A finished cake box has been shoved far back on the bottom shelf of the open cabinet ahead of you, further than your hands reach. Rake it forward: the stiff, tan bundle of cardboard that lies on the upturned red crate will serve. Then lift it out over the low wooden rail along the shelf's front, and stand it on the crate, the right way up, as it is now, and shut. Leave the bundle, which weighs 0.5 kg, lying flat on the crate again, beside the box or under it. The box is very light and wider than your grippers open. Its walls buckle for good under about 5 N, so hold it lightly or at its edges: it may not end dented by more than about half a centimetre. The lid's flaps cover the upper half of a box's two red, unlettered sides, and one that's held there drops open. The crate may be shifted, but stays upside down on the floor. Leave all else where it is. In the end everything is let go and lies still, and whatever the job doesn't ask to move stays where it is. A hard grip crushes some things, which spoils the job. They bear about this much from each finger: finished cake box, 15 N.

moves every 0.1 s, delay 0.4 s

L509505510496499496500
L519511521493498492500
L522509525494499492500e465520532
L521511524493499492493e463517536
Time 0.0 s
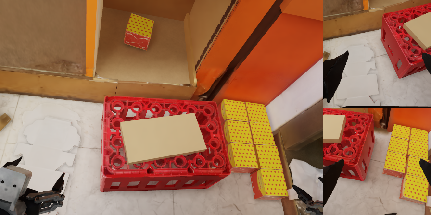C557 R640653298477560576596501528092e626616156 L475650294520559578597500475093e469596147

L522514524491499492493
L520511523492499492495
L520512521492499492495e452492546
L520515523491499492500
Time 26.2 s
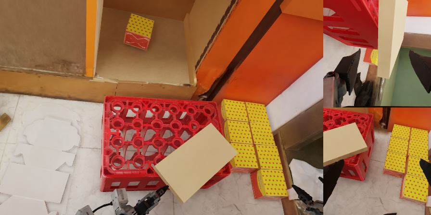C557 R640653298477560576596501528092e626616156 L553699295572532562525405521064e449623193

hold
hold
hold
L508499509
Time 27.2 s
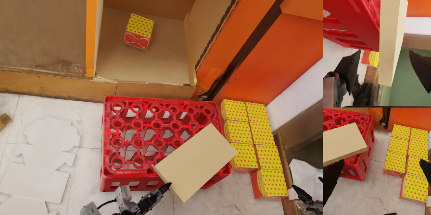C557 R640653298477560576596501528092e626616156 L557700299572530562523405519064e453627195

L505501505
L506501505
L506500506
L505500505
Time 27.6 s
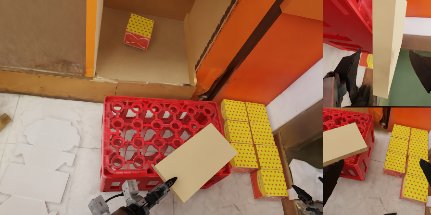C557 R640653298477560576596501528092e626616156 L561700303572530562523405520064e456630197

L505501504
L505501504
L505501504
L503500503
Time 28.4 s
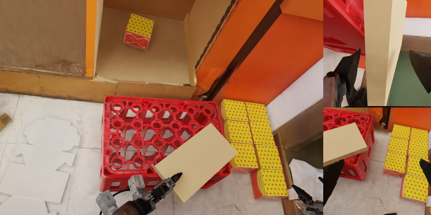C557 R640653298477560576596501528092e626616156 L565700306572530562523405520064e459633199

L500499500500500500465
L499500500500500500465
L499501500500500500466
hold
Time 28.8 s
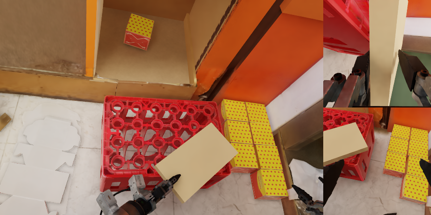C557 R640653298477560576596501528092e626616156 L565700306572531562523405520036e459633199

hold
hold
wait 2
L501488501503500497490
L502474502506500494490
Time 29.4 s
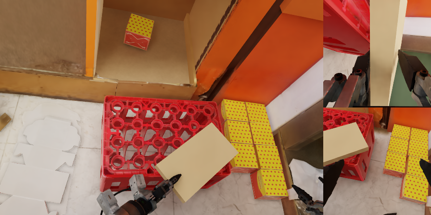C557 R640653298477560576596501528092e626616156 L565700306572531562523405520035e460633199

L502467503506500493468
L503464503506500493471
L503460502504500496474
L502458500501500498477
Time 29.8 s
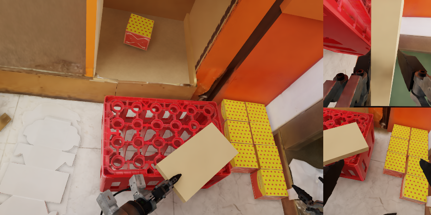C557 R640653298477560576596501528092e626616156 L565696307573525563520403516030e459632198

L503465502502500497478e498496491
L505476504503500497477e504501494
L503489503
L503490502
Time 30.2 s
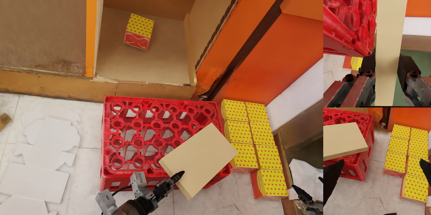C557 R640653298477560576596501528092e626616156 L565687306574521564516402514024e457631196

L503488503
L504488503
L503491503
L502495502
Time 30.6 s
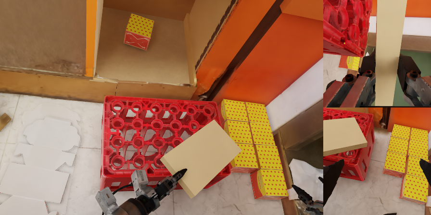C557 R640653298477560576596501528092e626616156 L565682306574520564515402513024e457629194

L501497501
L501498500
hold
hold
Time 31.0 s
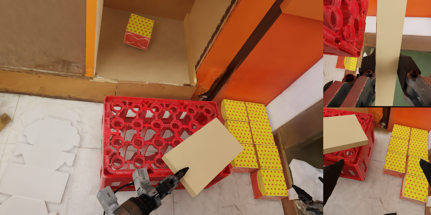C557 R640653298477560576596501528092e626616156 L566680307574518564514402512024e457630194

hold
hold
L494494509499497500490
L488488518498495501490
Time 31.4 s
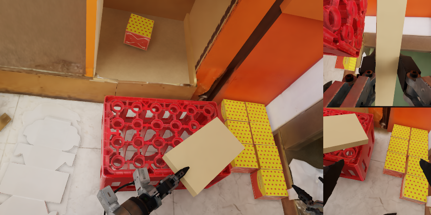C557 R640653298477560576596501528092e626616156 L566679307575518564514402511024e457630194

L482484526498492502490
L481485528497491502490
L487489520498493501490
L488489520498493501490
L484490524496491502490
L482488526497491502490e512507499
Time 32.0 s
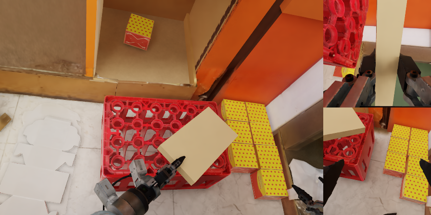C557 R640653298477560576596501528092e626616156 L561675315568522570514402516024e457630194

L483486527498491501490e515509500
L482488527497490502490
L483489525497491502490
L483487526497491502490
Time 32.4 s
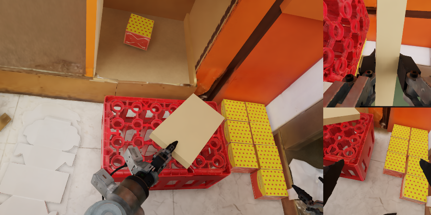C557 R640653298477560576596501528092e626616156 L555671324559527576514404523024e459631195

L482488528496490502490
L483487526497490502490
L483486526498490502490
L482488527497490502490
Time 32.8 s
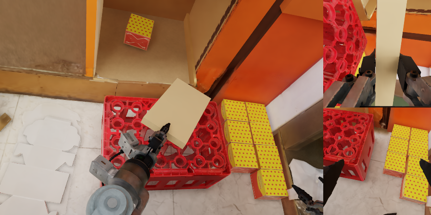C557 R640653298477560576596501528092e626616156 L547667336546533583513406530024e465635197

L482488526497491502490e518511517
L482487527498491502490e519511519
L482488527497490502490
L482491525497491502490
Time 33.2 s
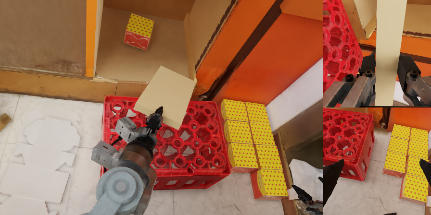C557 R640653298477560576596501528092e626616156 L540663347532539586510408537024e471640203

L488496515498495501490
L490498511498496502490
L489499512498495502490
L491496513499495502490
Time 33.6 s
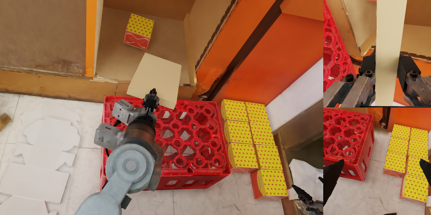C557 R640653298477560576596501528092e626616156 L534657357520543588507410542024e477643211

L493499510498496501490e496499516
L494500508498497501490e492497515
L494500507
L494501506499499502490
